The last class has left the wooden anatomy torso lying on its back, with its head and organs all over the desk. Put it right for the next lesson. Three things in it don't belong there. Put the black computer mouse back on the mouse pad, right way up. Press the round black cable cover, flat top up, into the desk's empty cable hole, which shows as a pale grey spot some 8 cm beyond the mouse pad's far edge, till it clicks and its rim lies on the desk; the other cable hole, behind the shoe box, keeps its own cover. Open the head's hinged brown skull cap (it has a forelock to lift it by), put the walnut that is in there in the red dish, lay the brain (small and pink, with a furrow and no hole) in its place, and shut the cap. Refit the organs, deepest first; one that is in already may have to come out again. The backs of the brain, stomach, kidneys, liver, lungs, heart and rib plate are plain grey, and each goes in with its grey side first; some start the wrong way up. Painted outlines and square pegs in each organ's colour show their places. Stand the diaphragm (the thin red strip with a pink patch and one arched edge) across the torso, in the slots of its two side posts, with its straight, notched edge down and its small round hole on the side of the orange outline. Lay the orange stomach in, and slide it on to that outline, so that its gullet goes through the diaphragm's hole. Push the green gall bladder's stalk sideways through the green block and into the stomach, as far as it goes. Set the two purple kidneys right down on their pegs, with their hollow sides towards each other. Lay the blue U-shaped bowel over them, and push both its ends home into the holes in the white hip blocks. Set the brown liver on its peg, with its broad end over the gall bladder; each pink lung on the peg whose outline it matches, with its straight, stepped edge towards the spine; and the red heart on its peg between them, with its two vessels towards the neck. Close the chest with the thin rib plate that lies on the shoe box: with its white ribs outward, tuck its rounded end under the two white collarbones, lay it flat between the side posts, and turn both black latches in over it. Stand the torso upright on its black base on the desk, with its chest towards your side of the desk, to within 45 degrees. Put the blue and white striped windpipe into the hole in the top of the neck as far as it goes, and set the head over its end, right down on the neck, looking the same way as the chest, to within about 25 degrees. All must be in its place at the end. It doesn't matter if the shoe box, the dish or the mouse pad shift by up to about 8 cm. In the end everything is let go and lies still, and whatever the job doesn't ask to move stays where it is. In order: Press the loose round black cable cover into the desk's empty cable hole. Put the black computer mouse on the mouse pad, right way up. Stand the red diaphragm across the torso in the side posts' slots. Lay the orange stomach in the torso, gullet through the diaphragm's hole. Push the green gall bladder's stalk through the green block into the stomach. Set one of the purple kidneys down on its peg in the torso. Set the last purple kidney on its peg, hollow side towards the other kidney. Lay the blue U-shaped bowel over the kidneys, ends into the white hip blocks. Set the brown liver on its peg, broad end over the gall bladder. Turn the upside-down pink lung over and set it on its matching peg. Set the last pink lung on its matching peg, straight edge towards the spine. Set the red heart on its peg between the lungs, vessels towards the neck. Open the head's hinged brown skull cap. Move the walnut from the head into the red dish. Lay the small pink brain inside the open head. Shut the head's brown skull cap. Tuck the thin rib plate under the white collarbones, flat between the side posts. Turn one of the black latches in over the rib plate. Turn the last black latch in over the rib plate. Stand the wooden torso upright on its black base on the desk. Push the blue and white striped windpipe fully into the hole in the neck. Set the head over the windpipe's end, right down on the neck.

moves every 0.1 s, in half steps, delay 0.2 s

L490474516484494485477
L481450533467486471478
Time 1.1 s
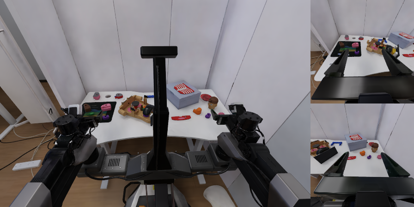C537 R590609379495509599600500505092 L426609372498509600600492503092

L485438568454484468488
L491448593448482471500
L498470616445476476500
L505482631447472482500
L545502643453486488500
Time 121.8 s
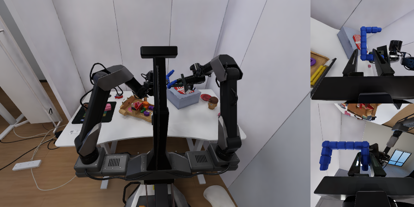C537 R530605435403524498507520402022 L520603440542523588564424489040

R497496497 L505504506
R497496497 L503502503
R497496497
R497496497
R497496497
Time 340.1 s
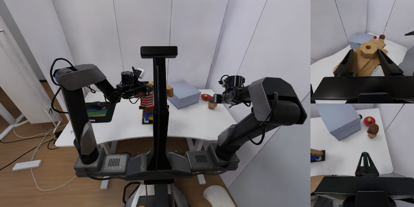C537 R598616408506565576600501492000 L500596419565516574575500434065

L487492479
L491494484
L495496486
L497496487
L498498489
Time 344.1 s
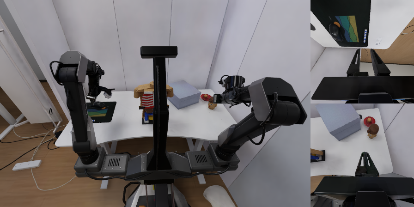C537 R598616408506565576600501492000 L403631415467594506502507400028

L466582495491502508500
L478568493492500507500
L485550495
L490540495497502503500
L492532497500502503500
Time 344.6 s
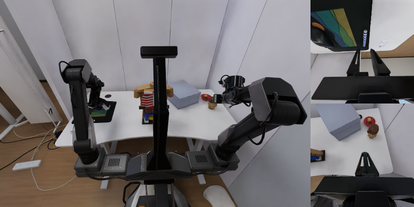C537 R598616408506565576600501492000 L395650415459591500499499400028

L493528495
L493522495
L495518497
L496514498
L496512498
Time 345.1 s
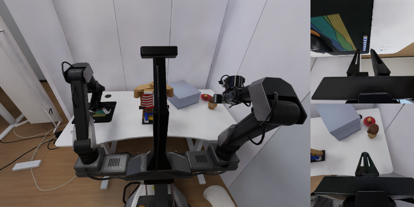C537 R598616408506565576600501492000 L394657415458591501497499400028

L496508498
L496504498
L496500498
L496500498
L496500498
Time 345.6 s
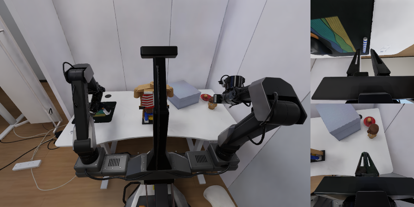C537 R598616408506565576600501492000 L394659415458591500498499400028

L496500498
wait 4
L500518500
L502536499
L503540495
L502536493
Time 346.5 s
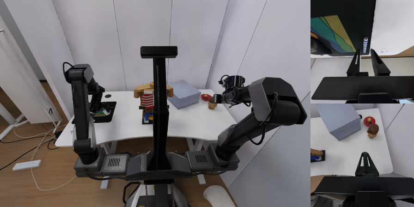C537 R598616408506565576600501492000 L393660415458591501498500400028

L503526497
L503520497
L502514499
L503512500
L503508500
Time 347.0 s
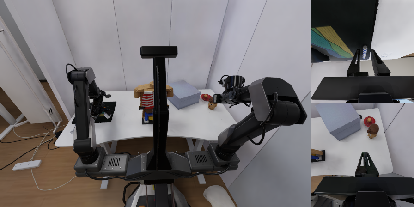C537 R598616408506565576600501492000 L393667414458591500498499400028

L503504500
L503502500502498499472
L503500500502498499472
L503500500500500500486
L503500500500500500490
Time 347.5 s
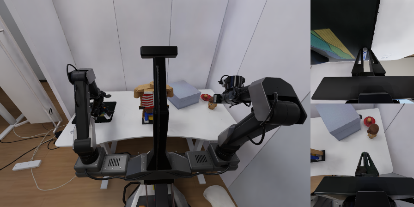C537 R598616408506565576600501492000 L393668414458591500498499400013

L501500502502500499490
L501500502502500499490
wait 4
L500476500
L501450502
L500424527
L499410554510500499490
L512398569516498494490
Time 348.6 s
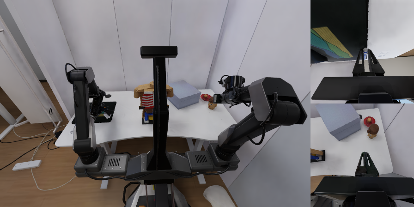C537 R598616408506565576600501492000 L394664412459591497498496400011

L528390569518498490490
L543388568521498487490
L555392563524498485490
L569398554525498480490
L579400548526498478490
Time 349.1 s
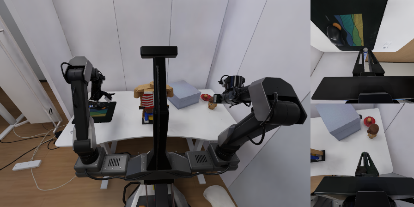C537 R598616408506565576600501492000 L400641426468595505502506400011

L586404541525500473490
L591408535525500471490
L595412526521500469490
L599414520519500467490
L601418513518502466490
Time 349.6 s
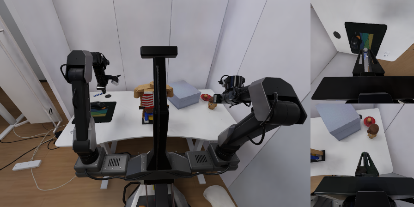C537 R598616408506565576600501492000 L421619435492597522510523403011

L603420506517502464490
L602420499514502464490
L605422493513504463490
L604422486508506461490
L605424480506508461490
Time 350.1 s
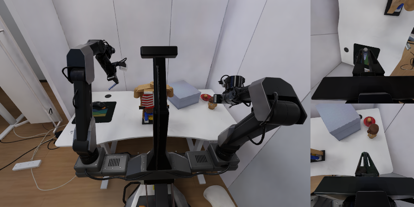C537 R598616408506565576600501492000 L446601436523592533520528406011

L601424476504510459490
L601426470501510459490
L595428465498510462490
L591428461498514462490
L588430458496516461490
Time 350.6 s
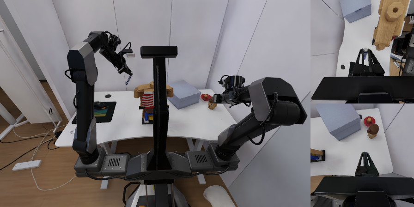C537 R598616408506565576600501492000 L471584430557577531525519405011

L585432455494516463490
L581438456493518464490
L578444456492520467490
L566460472495518473490
L556474483496516477490
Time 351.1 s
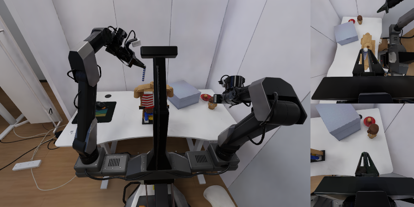C537 R598616408506565576600501492000 L492568420582555515516503401011

L537498500498510486490
L522514510500506494490
L509518508
L504514505
L500512500
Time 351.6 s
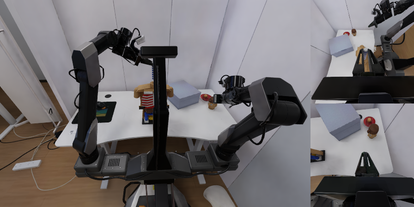C537 R598616408506565576600501492000 L502565418590542506507499400011

L499506498
hold
hold
L500494500
L500496500
